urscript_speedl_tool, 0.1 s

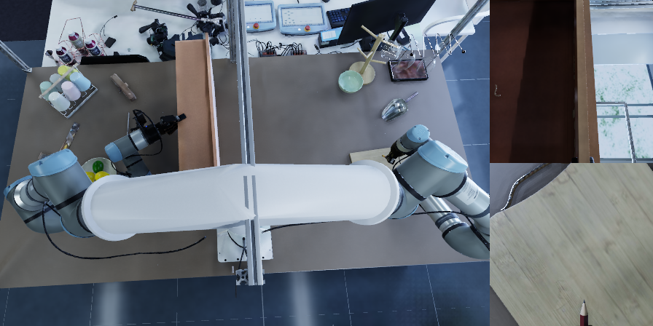R 718 1561 530, 1 100 -1, -46 0 -89, 6. L -260 1215 587, 85 3 52, 4 -100 0, 11. Camera 1633, 0 95 31, 100 0 0

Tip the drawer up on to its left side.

speedl(in_tool([0.000, 0.000, 0.000, 0.00, 0.00, 0.00]), a=5) # right
rq_move(254) # right
speedl(in_tool([0.002, -0.002, -0.005, 0.00, 0.00, 0.00]), a=5) # left
rq_move(255) # left
